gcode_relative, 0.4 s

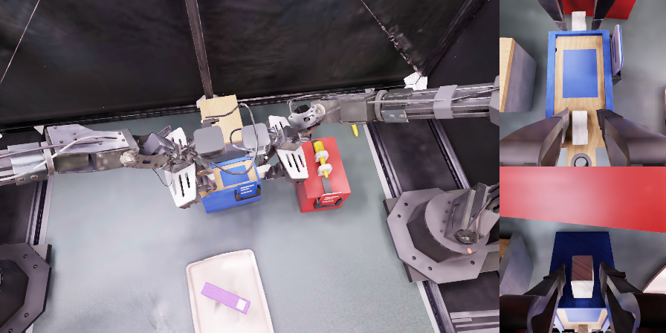R 178 -110 79, -7 50 -87, -99 -13 0, 32. L 158 8 118, 7 -49 -87, -99 -12 -2, 25. Camera -122 -38 732, 43 -6 -90, -14 -99 0

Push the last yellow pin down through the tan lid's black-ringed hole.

T1 G91 G1 X3.6 Y-7.2 Z81.4 A-0.3 B-0.3 C0.9 S31.5
T2 G91 G1 X6.4 Y22.4 Z69.3 A-4.6 B-0.1 C-0.7 S25.0
